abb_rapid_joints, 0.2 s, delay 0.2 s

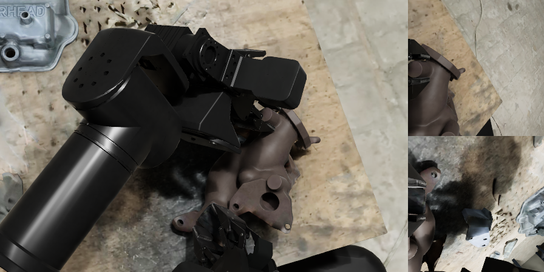R joints 9 -17 74 -117 2 65 -40, 200 71 67, 72 23 -66, 65 -55 52, 32. L joints -11 23 -39 -93 -23 8 -73, 348 -7 91, -14 -66 -74, -93 34 -12, 23. Camera 151 180 851, 21 -13 -97, -3 -99 12
T_ROB_R: MoveAbsJ [9.5,-16.6,73.8,-117.2,1.6,64.9,-40.5], vmax, fine, tool0;
T_ROB_R: g_MoveTo 32.5;
T_ROB_L: MoveAbsJ [-11.0,23.0,-39.0,-93.2,-23.2,8.0,-73.1], vmax, fine, tool0;
T_ROB_L: g_MoveTo 22.6;

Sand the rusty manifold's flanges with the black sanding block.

T_ROB_R: MoveAbsJ [9.3,-19.8,72.7,-121.5,1.3,66.5,-39.5], vmax, fine, tool0;
T_ROB_R: g_MoveTo 0.0;
T_ROB_L: g_MoveTo 0.0;
